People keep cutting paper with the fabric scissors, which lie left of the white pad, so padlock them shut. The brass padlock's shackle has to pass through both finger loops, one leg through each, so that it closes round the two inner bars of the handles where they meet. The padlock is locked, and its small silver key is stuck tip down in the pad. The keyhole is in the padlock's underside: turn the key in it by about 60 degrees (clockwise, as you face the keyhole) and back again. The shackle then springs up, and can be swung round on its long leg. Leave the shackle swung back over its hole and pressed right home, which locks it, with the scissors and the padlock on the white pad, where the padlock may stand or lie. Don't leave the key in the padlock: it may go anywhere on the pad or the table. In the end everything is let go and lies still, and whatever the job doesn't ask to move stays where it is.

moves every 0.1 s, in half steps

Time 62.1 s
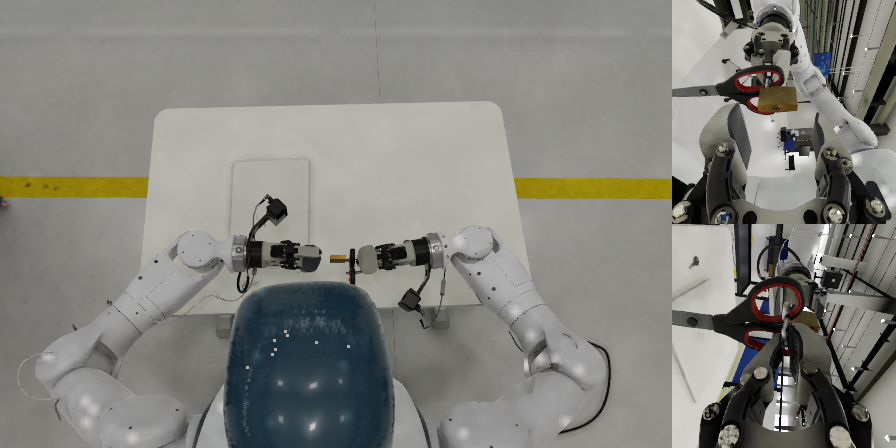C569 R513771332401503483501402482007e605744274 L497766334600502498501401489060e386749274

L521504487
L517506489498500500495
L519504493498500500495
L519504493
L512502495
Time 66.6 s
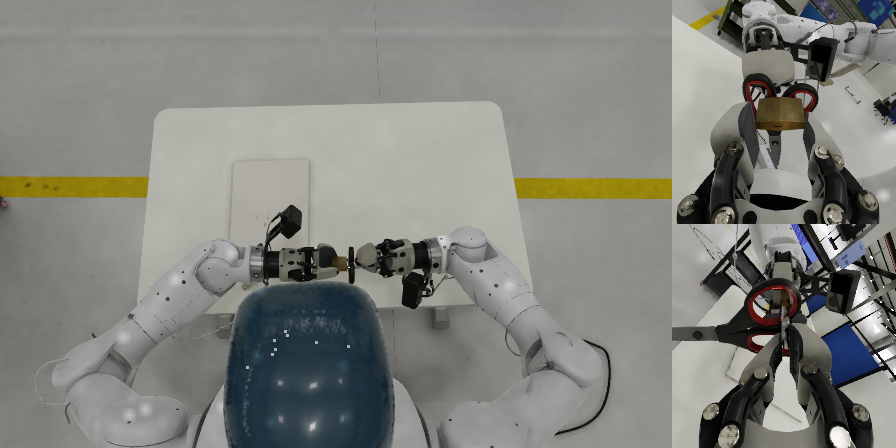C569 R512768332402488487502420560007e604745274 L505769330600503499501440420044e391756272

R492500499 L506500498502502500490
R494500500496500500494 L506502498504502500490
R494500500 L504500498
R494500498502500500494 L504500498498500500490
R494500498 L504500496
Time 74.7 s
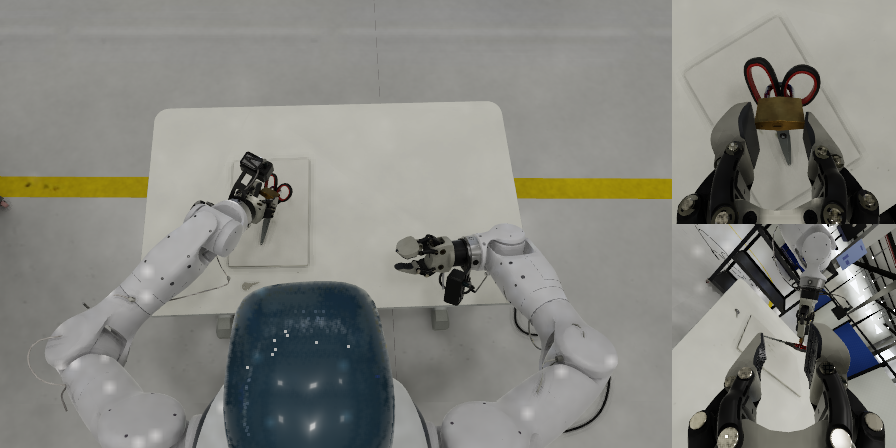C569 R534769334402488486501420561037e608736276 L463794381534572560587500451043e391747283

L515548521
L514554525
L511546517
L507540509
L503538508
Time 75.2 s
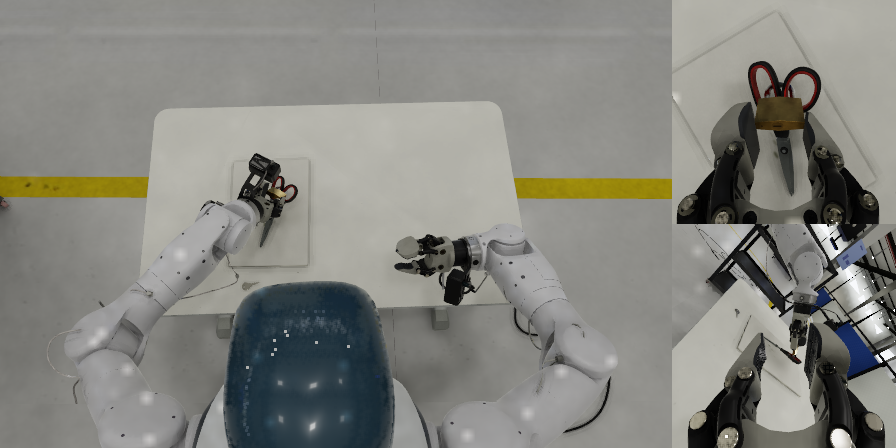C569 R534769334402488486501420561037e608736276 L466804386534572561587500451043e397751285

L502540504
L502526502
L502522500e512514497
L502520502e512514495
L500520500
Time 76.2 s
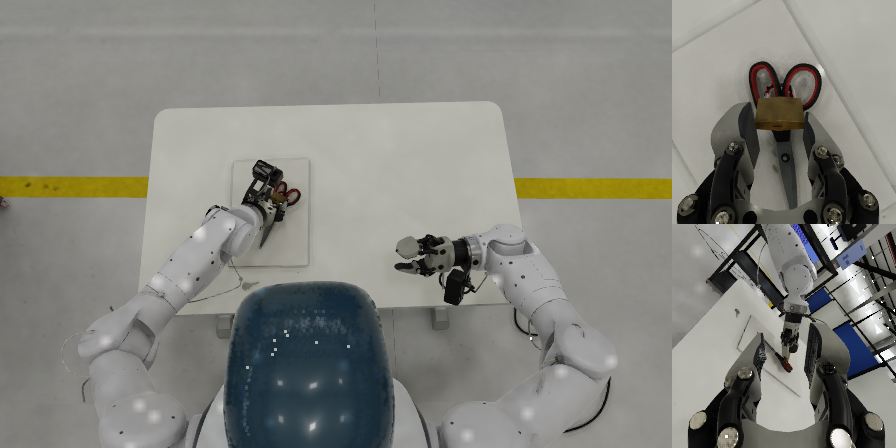C569 R534769334402488486501420561037e608736276 L467814387534572561587500451043e401754285

L500508498500500502514
L500502498500500502514
L500502498500500500512
L500502498
hold
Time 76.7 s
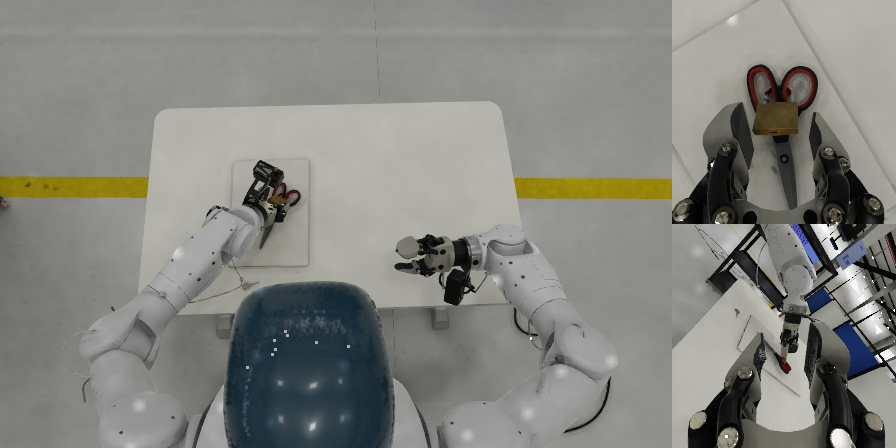C569 R534769334402488486501420561037e608736276 L467814387534572561587500451056e401754285

L498502498
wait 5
L493488489500500500508
L487476479500500500508
L480460475500500500510
L476452474500500500505
L470436476
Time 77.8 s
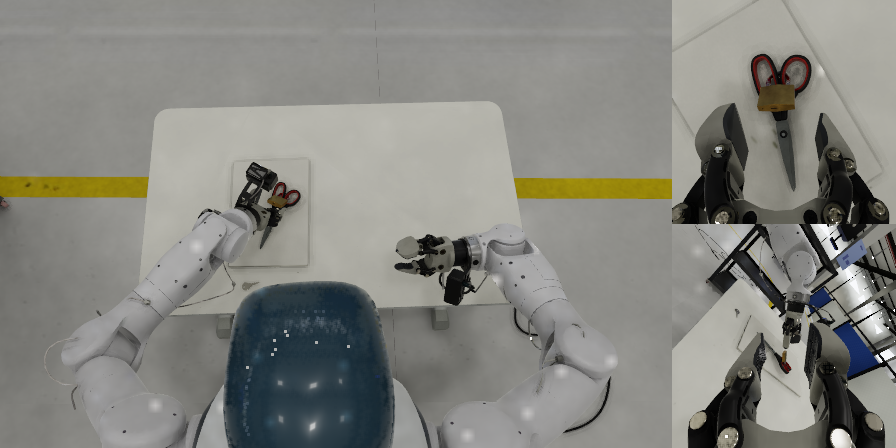C569 R534769334402488486501420561037e608736276 L463806381535572560587500450067e394751281

L466426474
L464418475
L462416475
L462414475
L461412477
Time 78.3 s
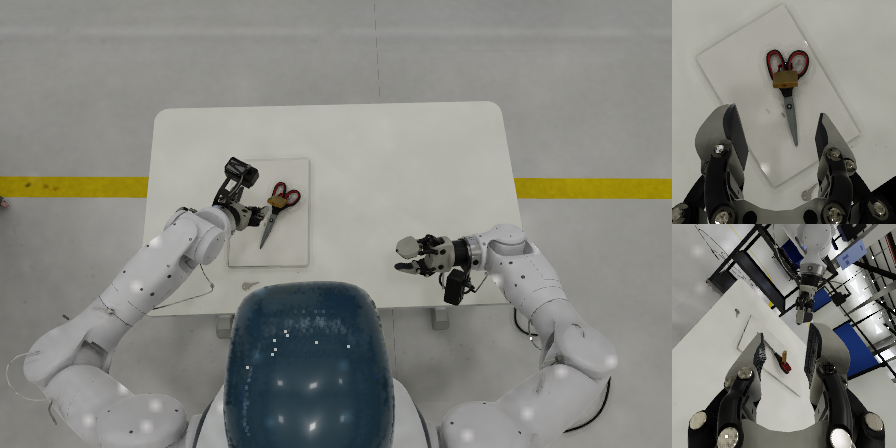C569 R534769334402488486501420561037e608736276 L456788374535572560587499450067e383745276

L475446488
L488478499e496500494
Le504508496
hold
hold
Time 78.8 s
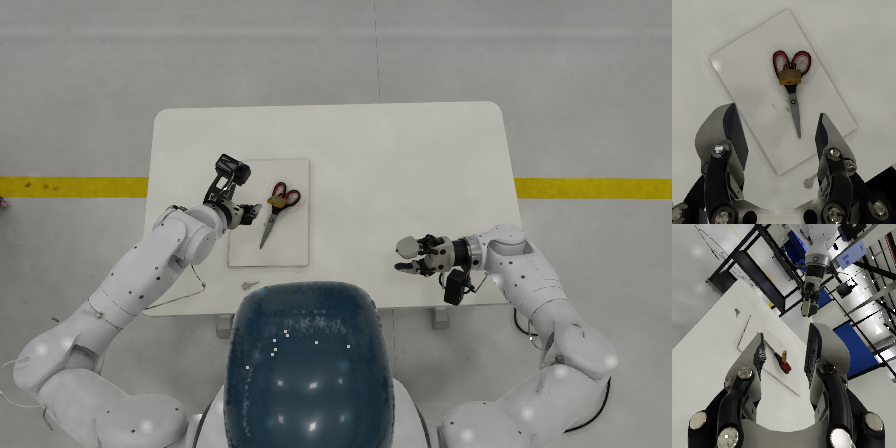C569 R534769334402488486501420561037e608736276 L452781373534572560587500451067e381742274

hold
hold
hold
hold
hold
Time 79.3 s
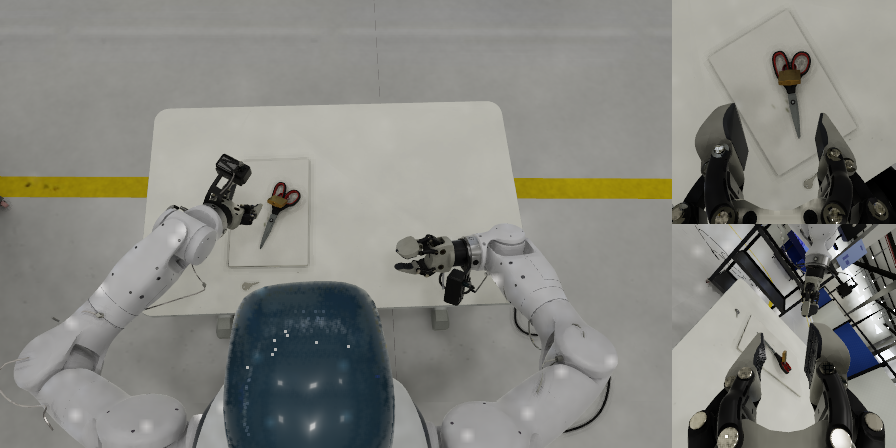C569 R534769334402488486501420561037e608736276 L453781373534572560587500451067e381743274

hold
hold
hold
hold
hold
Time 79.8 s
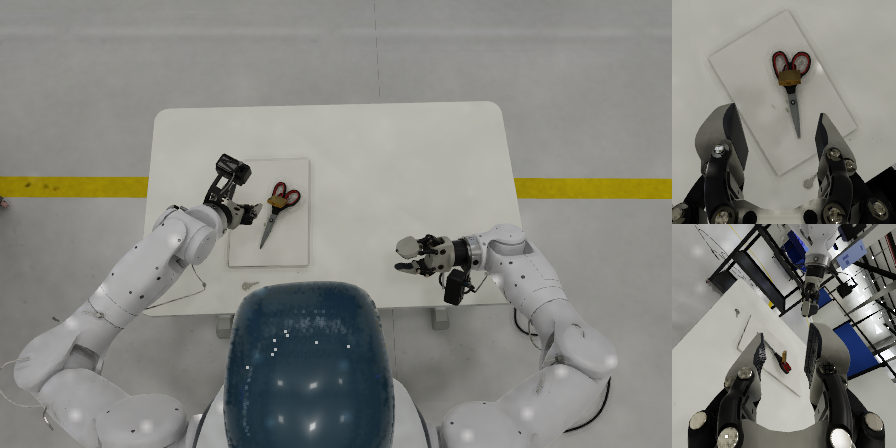C569 R534769334402488486501420561037e608736276 L453781373534572560587500451067e381743274

done
